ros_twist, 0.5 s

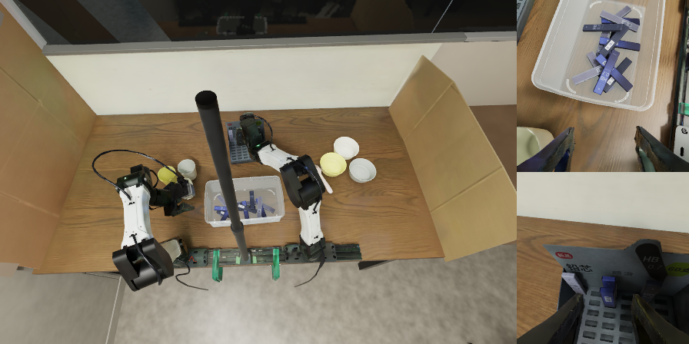R 515 -4 155, 83 25 -51, 24 -97 -9, 39. L 171 196 177, 16 -63 -76, -96 -27 2, 50. Camera -166 -43 1007, 48 -2 -88, -4 -100 0

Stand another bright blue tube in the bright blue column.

right_twist: {linear: {x: -0.129, y: -0.165, z: 0.109}, angular: {x: 0.17, y: -0.43, z: 0.57}}
right_gripper: {position: 0.039}
left_twist: {linear: {x: 0.063, y: -0.099, z: -0.060}, angular: {x: 1.10, y: 0.20, z: -0.46}}
left_gripper: {position: 0.050}
